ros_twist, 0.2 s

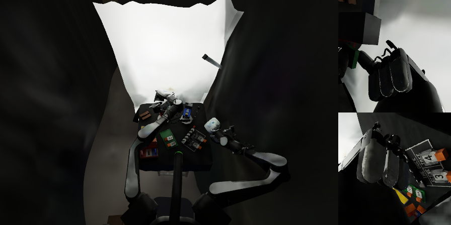R 424 -270 91, 0 1 -100, -92 -40 0, 97, tips 26 133 65, 32 7 74, 21 72 4, 37 72 -9, 51 70 -22. L 613 95 140, 3 0 -100, 94 34 3, 18, tips 28 -94 80, 26 -50 82, 14 -73 20, 29 -74 7, 44 -78 -6. Camera -118 18 1182, 54 2 -84, 1 -100 -1

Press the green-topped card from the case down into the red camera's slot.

right_twist: {linear: {x: 0.000, y: 0.000, z: 0.000}, angular: {x: 0.00, y: 0.00, z: 0.00}}
right_gripper: {position: 0.097}
right_thumb: {thumb_x: 0.000, thumb_y: 0.000, thumb_z: 0.000}
right_index: {index_x: 0.000, index_y: 0.000, index_z: 0.000}
right_middle: {middle_x: 0.000, middle_y: 0.000, middle_z: 0.000}
right_ring: {ring_x: 0.000, ring_y: 0.000, ring_z: 0.000}
right_little: {little_x: 0.000, little_y: 0.000, little_z: 0.000}
left_twist: {linear: {x: 0.007, y: 0.002, z: 0.060}, angular: {x: 0.00, y: -0.01, z: 0.02}}
left_gripper: {position: 0.025}
left_thumb: {thumb_x: 0.000, thumb_y: 0.000, thumb_z: 0.000}
left_index: {index_x: 0.000, index_y: 0.000, index_z: 0.000}
left_middle: {middle_x: 0.000, middle_y: 0.000, middle_z: 0.000}
left_ring: {ring_x: 0.000, ring_y: 0.000, ring_z: 0.000}
left_little: {little_x: 0.000, little_y: 0.000, little_z: 0.000}
